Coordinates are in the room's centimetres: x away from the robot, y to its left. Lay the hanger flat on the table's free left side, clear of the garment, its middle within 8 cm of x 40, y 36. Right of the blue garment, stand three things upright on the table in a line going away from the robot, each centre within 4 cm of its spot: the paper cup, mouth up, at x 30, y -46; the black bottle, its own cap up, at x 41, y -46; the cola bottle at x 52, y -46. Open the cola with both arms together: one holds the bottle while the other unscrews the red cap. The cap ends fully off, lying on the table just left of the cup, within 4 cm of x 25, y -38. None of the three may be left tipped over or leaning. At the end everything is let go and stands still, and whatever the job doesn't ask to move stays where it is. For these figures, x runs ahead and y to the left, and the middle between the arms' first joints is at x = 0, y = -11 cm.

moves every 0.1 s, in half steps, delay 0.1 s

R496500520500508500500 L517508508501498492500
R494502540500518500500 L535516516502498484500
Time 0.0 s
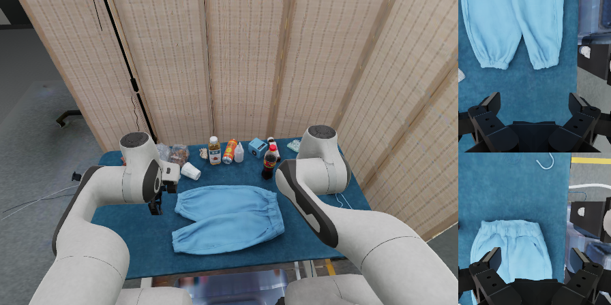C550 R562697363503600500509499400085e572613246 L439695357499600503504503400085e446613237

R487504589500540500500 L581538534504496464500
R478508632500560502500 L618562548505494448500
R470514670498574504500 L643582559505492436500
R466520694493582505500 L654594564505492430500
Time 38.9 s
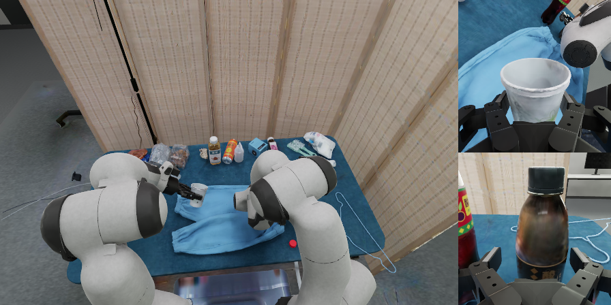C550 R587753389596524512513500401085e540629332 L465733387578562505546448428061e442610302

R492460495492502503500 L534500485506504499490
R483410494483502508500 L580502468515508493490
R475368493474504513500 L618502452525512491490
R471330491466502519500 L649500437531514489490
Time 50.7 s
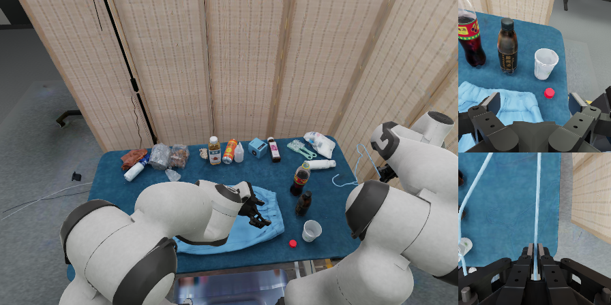C550 R653705387499600502600501508005e582607296 L537726362578562506519486403085e453606284

hold
hold
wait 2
R478498502 L480494500498496502500
R457498504 L458488502493492505500
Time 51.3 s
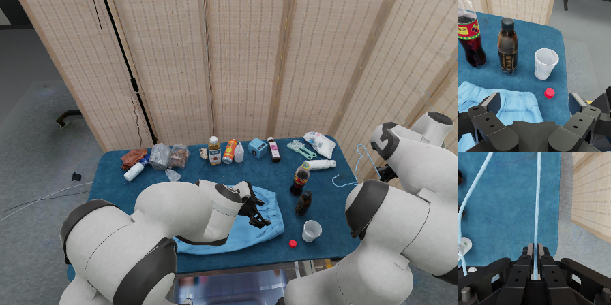C550 R653705387499600501600501508005e582607296 L537726362578562506519486403085e453606283

R403496506 L403470506487484511500
R351494507 L356454507480476516500
R306488506 L316440507476468518500
R285484502 L299430501474464519500
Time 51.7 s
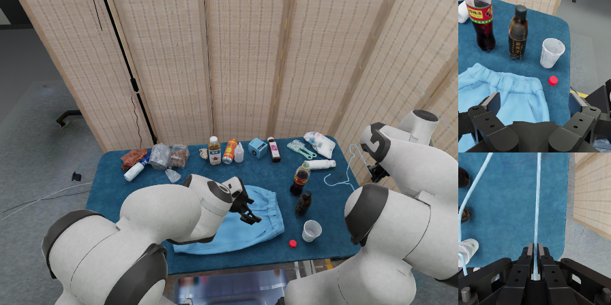C550 R642706389501600499600500508005e581606293 L523723364572569507528481406085e449605277

R279482495 L296426493470464517500
R282484492504500502496 L298426487470464517500
R286486488 L300430485470464517500
R290488488 L302434488470464517500
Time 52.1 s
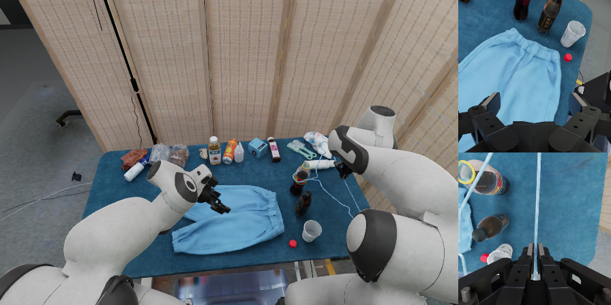C550 R610704392500600499600500508005e578605283 L491714367560579510548474416085e441606260

R294492491 L304438486470464517500
R296494491 L306440488470464517500
R296500489 L306440490472464517500
R294504489 L306442490472464519500
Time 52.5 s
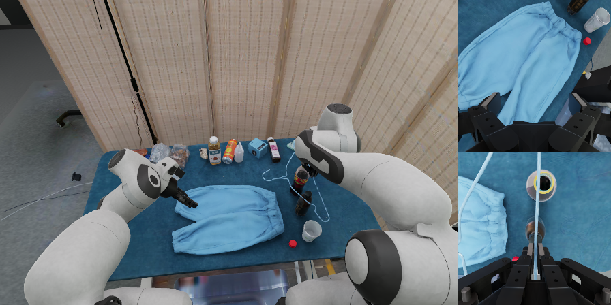C550 R579703393502600500600498509005e576605278 L459706365548587509567470432085e443608248

R294514487501502506496 L304444486474464517500
R294520487501502506496 L305448482474466517500
R296534489501502506496 L304454474476466516500
R296544491501502506496 L302460468478466516500
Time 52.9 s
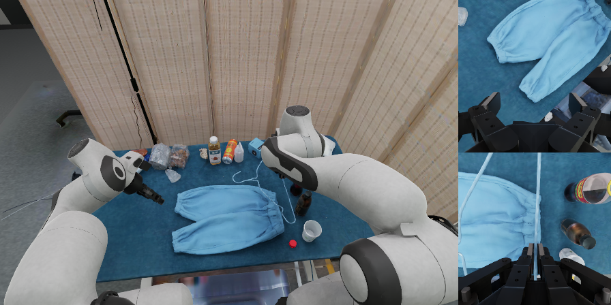C550 R549704391503600500600497509005e572605280 L427698361535593508583473450085e446609248

R298554493499502506496 L308466454480466516500
R300558493499502506496 L313470443480466516500
R300564493499504506496 L325472422482466514500
R300570491499504508496 L335472407484466514500
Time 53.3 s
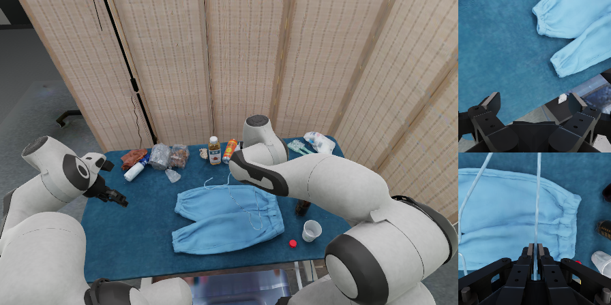C550 R520711388503600500599497510005e566605287 L397692353522597506593481469085e448608250

R302576490499504508496 L351474388486466515500
R302580488499504508496 L362476377487468513500
R302582486499504506496 L379476365489470513500
R302584486499502506496 L390474358493470511500
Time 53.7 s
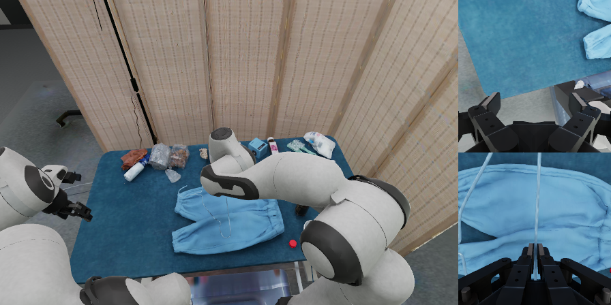C550 R492722384502600500600498510005e556608298 L373689335510599503599490489085e451608249

R302584488 L404476355495472512500
R302584492 L416476355497474512500
R302584494 L439482385497482508500
R300586493 L458488415500488504500
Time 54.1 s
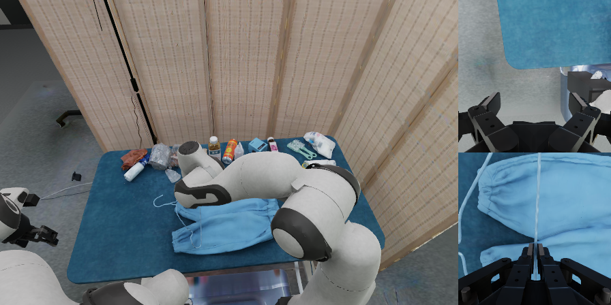C550 R465734379501600499600499510005e543615310 L356685312501600500600499505085e455610246

R297586495 L480496456
R295586495 L492500483
R300586493 L498504498
R306584492 L500504502498506496500
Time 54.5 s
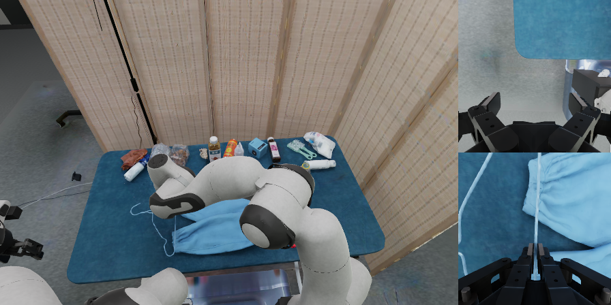C550 R437746375500600500600500510005e527628319 L353684304498600500599502511085e458611245

R325586496 L500504502498506496500
R341586500 L500504502498506496500
R371588507 L500504502500504496500
R394586511 L500504502
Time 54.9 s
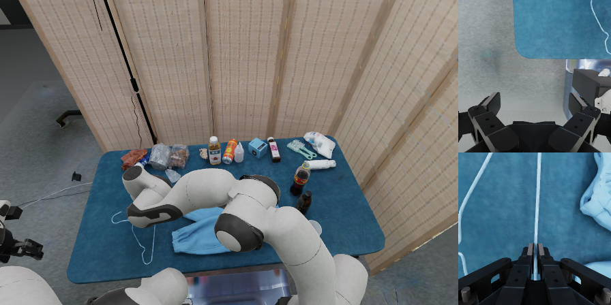C550 R414759371500600499600500510005e512646323 L353684304498600500599502510085e458611245

R422572514 L500504502
R442558514
R460534514
R471514511 L498496502
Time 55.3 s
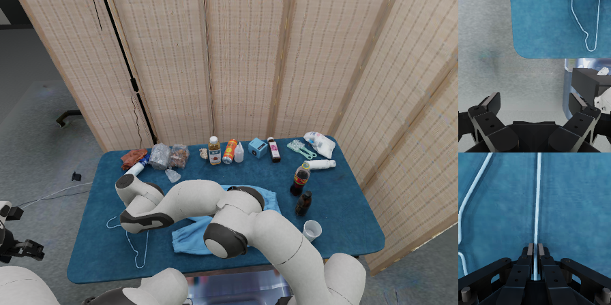C550 R405771372501600498600500509005e505661324 L353685304500600500600500509085e457611245

R477500508504502500531 L498496502
R481496504502500500531 L500496502
R484494502502500500528
R484496500502500500519
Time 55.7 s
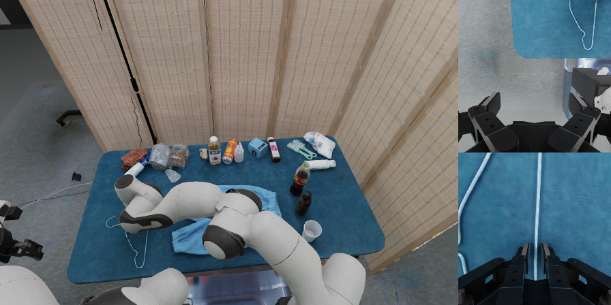C550 R404772373501600499600500509021e503665325 L352684304500600500600500509085e457610245

R484496500502500502510
R488496499
R492498499
hold
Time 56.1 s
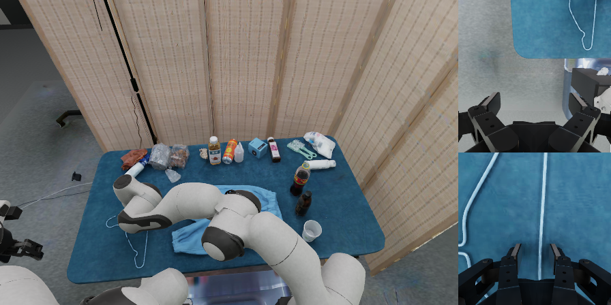C550 R402772373500600499600500509035e503666324 L352684304500600500600500509085e457610245

hold
hold
hold
hold
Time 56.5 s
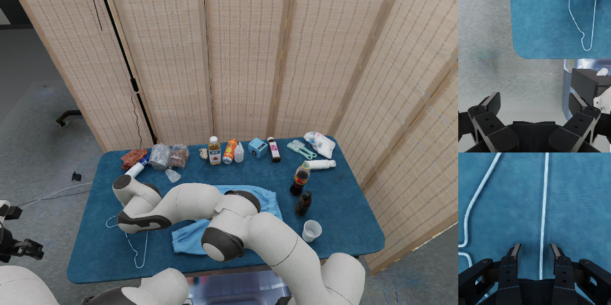C550 R402772373500600500600500509035e503666324 L353684304500600501600500509085e457610245

hold
R500474498
R500450498
R500402498500500500525
R505358494500500498525
R507378491498500498521
R509416487498500498512
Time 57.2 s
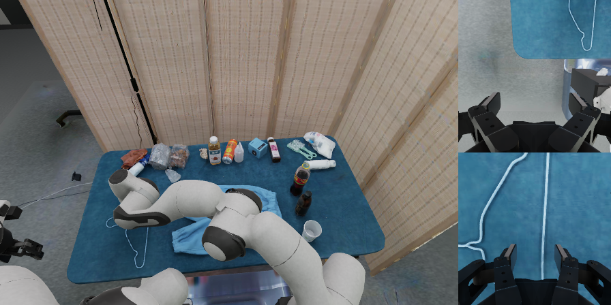C550 R401761374499600501600500509052e504662323 L353684304500600501600500509085e457610245

R512462485
R514494483
R516506484
R514504485
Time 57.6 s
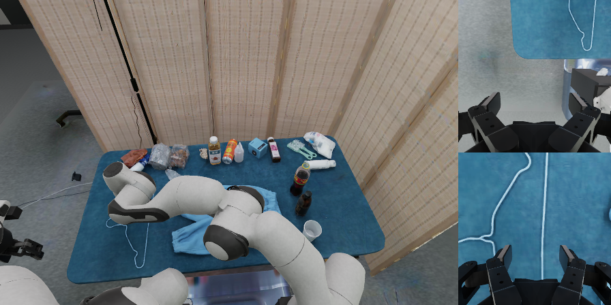C550 R400753374500600502600500509060e505658322 L353684304500600501600500509085e457610245

R509498487
R507492491
R505488494
R504490498
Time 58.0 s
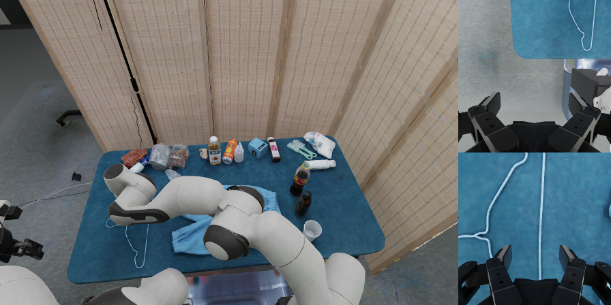C550 R402754373501600501600499509060e505657322 L353684304500600501600500509085e457610245

R502492500
hold
hold
R500504500
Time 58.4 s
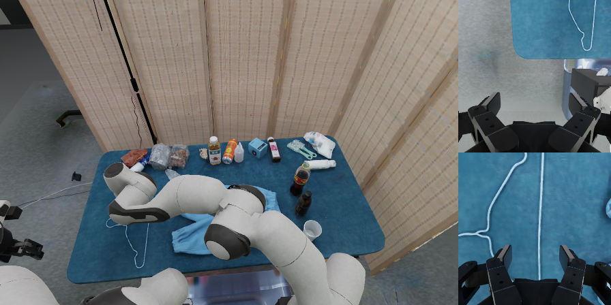C550 R402752373501600500600499508060e505656322 L353684304500600501600500509085e457610245

R498504500
hold
hold
R498502502
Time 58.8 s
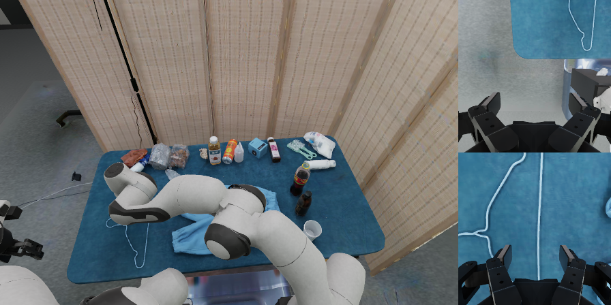C550 R402753372501600500600499508060e506656322 L353684304500600501600500509085e457610245

R498502502
R498502502
R498502502
R498502502
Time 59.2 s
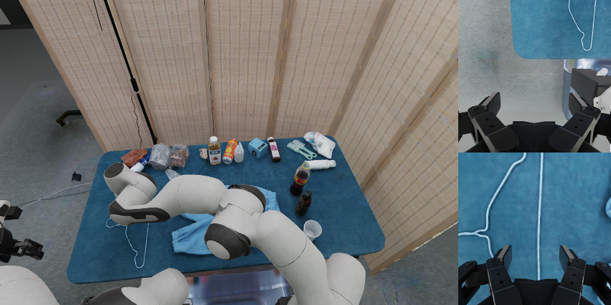C550 R402753372501600500600499508060e506656322 L353684304500600501600500509085e457610245

R498502504
R498502502
R498502502
R498502502
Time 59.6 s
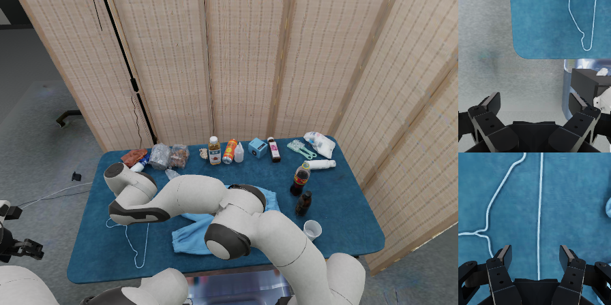C550 R402753372501600500600499508060e506656322 L353684304500600501600500509085e457610245

R498502502
hold
hold
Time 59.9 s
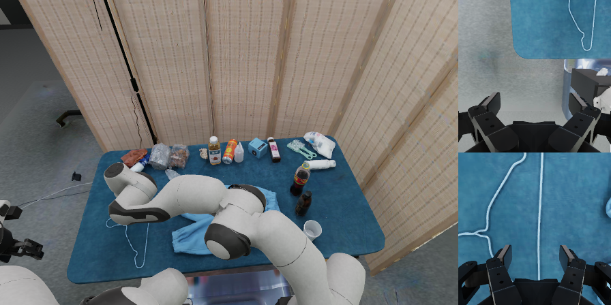C550 R402753372501600500600499508060e506656322 L353684304500600501600500509085e457610245

done
